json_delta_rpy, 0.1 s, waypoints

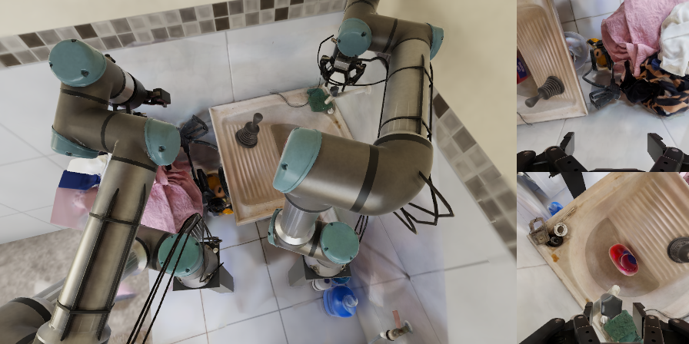R 506 -296 322, 0 0 -100, 46 89 0, 53. L 377 287 423, 49 0 -87, 1 100 0, 87. Camera -153 11 991, 46 -2 -89, -7 -100 -1

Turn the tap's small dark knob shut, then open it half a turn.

{"right": {"position": {"x": -3.2, "y": 0.1, "z": -19.7}, "rotation": {"roll": 0.0, "pitch": -0.1, "yaw": -0.2}, "grip": 0.51}}
